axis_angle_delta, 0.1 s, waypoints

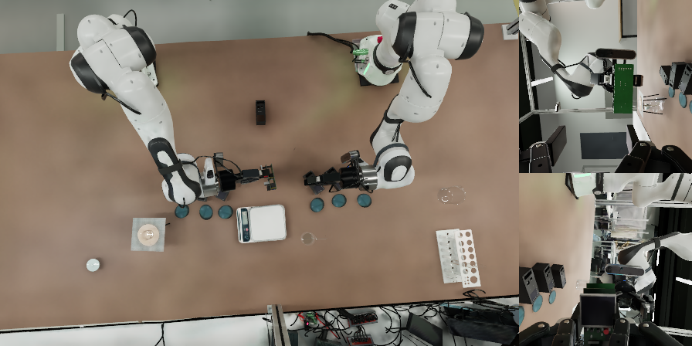R 449 -1 254, -12 99 -9, -10 7 99, 35. L 491 137 293, 2 -100 2, 2 -2 -100, 68. Camera 584 -39 1525, -11 1 -99, 7 100 0

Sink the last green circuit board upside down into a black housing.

right position: 0.5 -1.2 2.2; rotation: 0.49 0.68 -0.54 6.1; gripper: 0.0
left position: 1.3 -3.6 -0.5; rotation: 0.95 0.29 0.09 1.4; gripper: 6.8
